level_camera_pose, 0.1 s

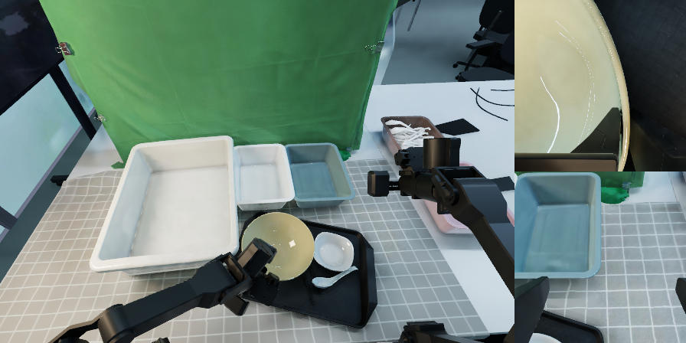R 354 512 451, -4 67 74, 100 2 4, 86. L -7 715 282, 31 85 43, -49 53 -69, 3. Camera 794, -1 72 69, 100 1 0
R588628363496567574600502504086 L498679321531585543451553431003

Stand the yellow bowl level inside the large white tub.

L498679321531585543451553431000
